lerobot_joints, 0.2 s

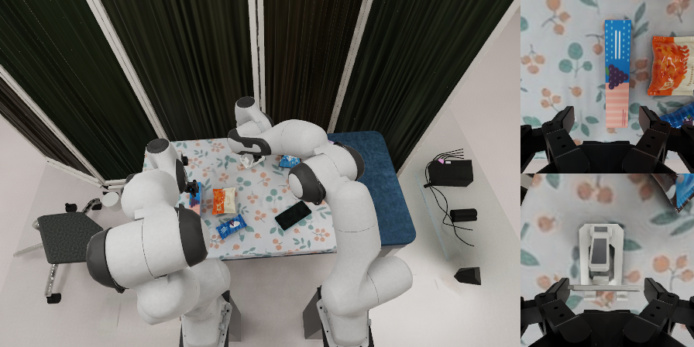R joints 18 45 12 -85 -11 129 44, 640 81 74, 1 0 -100, -83 -56 -1, 85. L joints 23 -13 -11 -155 -3 142 -32, 390 341 155, 0 0 -100, 4 -100 0, 74. Camera -175 24 1226, 52 1 -85, -2 -100 -2
{"right_j1.pos": 17.8, "right_j2.pos": 44.8, "right_j3.pos": 12.2, "right_j4.pos": -84.7, "right_j5.pos": -11.1, "right_j6.pos": 128.7, "right_j7.pos": 44.2, "right_grip.pos": 100, "left_j1.pos": 23.1, "left_j2.pos": -12.8, "left_j3.pos": -10.6, "left_j4.pos": -154.7, "left_j5.pos": -3.4, "left_j6.pos": 142.1, "left_j7.pos": -31.8, "left_grip.pos": 87}

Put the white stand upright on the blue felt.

{"right_j1.pos": 17.7, "right_j2.pos": 45.0, "right_j3.pos": 12.2, "right_j4.pos": -84.5, "right_j5.pos": -10.9, "right_j6.pos": 128.3, "right_j7.pos": 44.4, "right_grip.pos": 53, "left_j1.pos": 23.1, "left_j2.pos": -12.8, "left_j3.pos": -10.6, "left_j4.pos": -154.7, "left_j5.pos": -3.4, "left_j6.pos": 142.1, "left_j7.pos": -31.8, "left_grip.pos": 87}
